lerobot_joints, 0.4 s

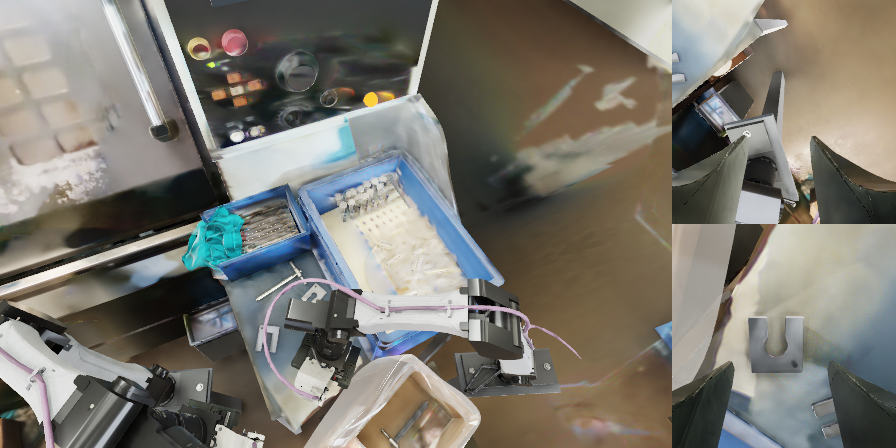R joints 79 118 92 -55 -29 -75, 32 18 158, -45 22 -87, 42 91 1, 71. L joints -121 67 79 -79 -7 -14, -98 213 333, -10 -39 -92, -96 26 -1, 45. Camera -96 4 1068, 46 -2 -89, -6 -100 0
{"right_j1.pos": 78.7, "right_j2.pos": 118.1, "right_j3.pos": 91.7, "right_j4.pos": -55.5, "right_j5.pos": -28.8, "right_j6.pos": -74.8, "right_grip.pos": 82, "left_j1.pos": -120.7, "left_j2.pos": 67.4, "left_j3.pos": 78.9, "left_j4.pos": -78.5, "left_j5.pos": -6.7, "left_j6.pos": -13.9, "left_grip.pos": 52}

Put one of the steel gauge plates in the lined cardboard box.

{"right_j1.pos": 78.5, "right_j2.pos": 119.6, "right_j3.pos": 86.3, "right_j4.pos": -50.4, "right_j5.pos": -29.1, "right_j6.pos": -75.6, "right_grip.pos": 82, "left_j1.pos": -120.6, "left_j2.pos": 67.4, "left_j3.pos": 78.9, "left_j4.pos": -78.6, "left_j5.pos": -6.6, "left_j6.pos": -13.9, "left_grip.pos": 53}
